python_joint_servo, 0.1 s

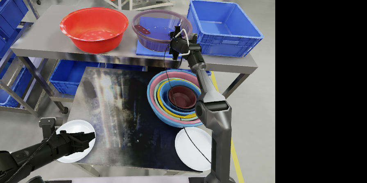R joints 8 136 -140 4 32 85, 670 -201 247, 90 17 -40, 39 8 92, 53. L joints -40 35 -35 -3 44 -37, 156 159 217, 57 -52 -64, 20 84 -50, 37. Camera -14 8 701, 60 -4 -80, -1 -100 4
right.servo_j([0.137, 2.368, -2.441, 0.070, 0.561, 1.475])
right.gripper.move(0.053)
left.servo_j([-0.700, 0.608, -0.613, -0.053, 0.768, -0.647])
left.gripper.move(0.037)

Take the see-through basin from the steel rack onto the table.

right.servo_j([0.135, 2.356, -2.432, 0.078, 0.566, 1.479])
right.gripper.move(0.054)
left.gripper.move(0.038)
